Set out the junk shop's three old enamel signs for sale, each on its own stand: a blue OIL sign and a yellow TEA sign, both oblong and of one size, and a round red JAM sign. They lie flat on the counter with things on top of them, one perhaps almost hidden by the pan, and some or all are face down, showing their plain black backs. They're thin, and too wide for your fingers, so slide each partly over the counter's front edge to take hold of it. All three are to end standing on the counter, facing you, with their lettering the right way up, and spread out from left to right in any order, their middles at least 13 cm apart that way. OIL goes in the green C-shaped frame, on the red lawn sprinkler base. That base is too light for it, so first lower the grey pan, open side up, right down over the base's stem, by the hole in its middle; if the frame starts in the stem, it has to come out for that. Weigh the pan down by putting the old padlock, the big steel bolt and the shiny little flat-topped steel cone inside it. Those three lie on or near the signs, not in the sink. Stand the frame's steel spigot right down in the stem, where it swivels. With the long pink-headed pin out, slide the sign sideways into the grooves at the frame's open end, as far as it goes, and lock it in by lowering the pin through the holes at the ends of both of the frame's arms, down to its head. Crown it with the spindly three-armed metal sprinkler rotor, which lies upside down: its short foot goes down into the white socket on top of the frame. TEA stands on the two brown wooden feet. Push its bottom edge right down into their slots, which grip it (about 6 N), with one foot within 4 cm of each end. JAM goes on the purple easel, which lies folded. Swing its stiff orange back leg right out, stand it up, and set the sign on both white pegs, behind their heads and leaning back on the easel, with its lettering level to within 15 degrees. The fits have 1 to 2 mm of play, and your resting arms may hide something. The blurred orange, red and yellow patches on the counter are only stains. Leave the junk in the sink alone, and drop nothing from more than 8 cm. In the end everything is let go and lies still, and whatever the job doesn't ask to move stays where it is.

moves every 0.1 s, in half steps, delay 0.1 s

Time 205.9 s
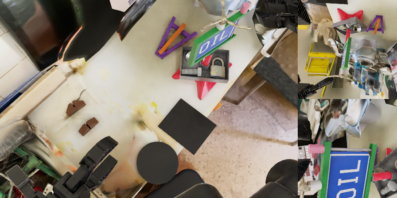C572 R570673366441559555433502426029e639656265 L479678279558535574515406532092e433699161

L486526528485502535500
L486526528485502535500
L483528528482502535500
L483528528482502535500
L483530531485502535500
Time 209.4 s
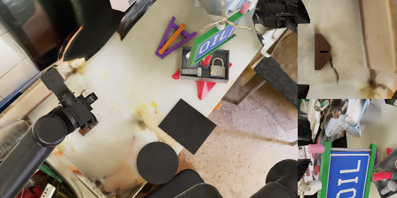C572 R570673366441559555433502426029e639656265 L436748320478593529578498563092e415665228

L496514504
L496514504
L495514506500500503500
L497508503
L501504501
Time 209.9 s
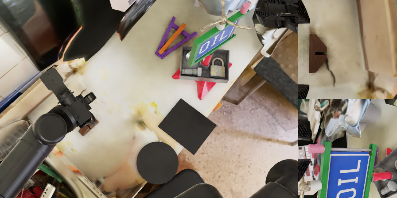C572 R570673366441559555433502426029e639656265 L435751321477593529578499563092e416666229

hold
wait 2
L499518504
L495534506
L489552509
L487560515
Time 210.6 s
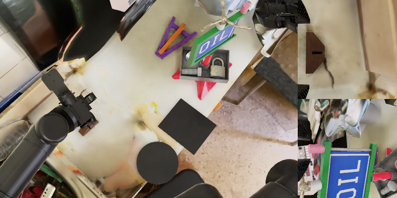C572 R570673366441559555433502426029e639656265 L434756323477593530578499563092e418667231

L490540508499500499460
L496516499499500499460
L497500500500500500460
L500498500500500500460
L500500500500500500460
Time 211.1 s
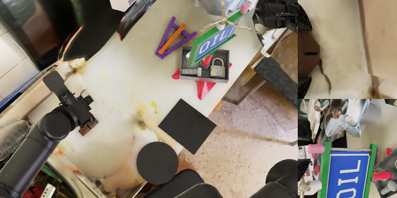C572 R570673366441559555433502426029e639656265 L433761324478593530578499563072e420669232

L500500500500500500460
L500472500
L500444500
L497426506
L499426504
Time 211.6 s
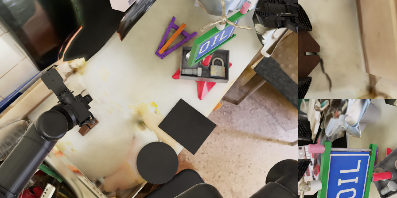C572 R570673366441559555433502426029e639656265 L433752324478593529578499563072e418666231

L500454503
L499482504
hold
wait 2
L505496494500516500490
L511492488500532500490
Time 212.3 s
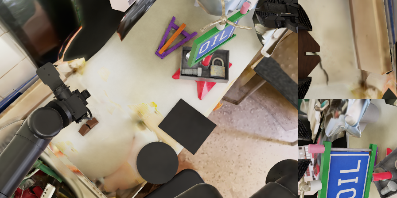C572 R570673366441559555433502426029e639656265 L434748324480593530581499559072e416662230

L509486487501538501490
L509486487501538501490
L512488487499540501490
L512488487499540501490
L509488490501538501490
